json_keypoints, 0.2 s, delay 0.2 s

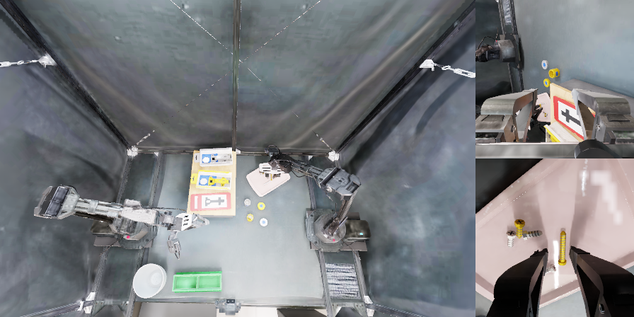R 280 -209 16, -1 -1 -100, -1 -100 1, 22. L -9 123 202, 2 -75 -67, 0 67 -75, 45. Camera -164 1 1135, 44 -2 -90, 1 -100 3
{"right": {"points": [280.6, -207.9, 135.9, 279.7, -187.7, 15.8, 279.4, -229.6, 16.0]}, "left": {"points": [-11.6, 212.6, 281.8, -9.4, 144.8, 177.6, -9.4, 101.5, 226.0]}}

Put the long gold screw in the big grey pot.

{"right": {"points": [277.6, -210.3, 132.6, 275.7, -193.1, 12.3, 275.7, -231.6, 12.9]}, "left": {"points": [-8.0, 153.8, 301.3, -6.9, 80.3, 201.1, -6.7, 40.1, 251.2]}}
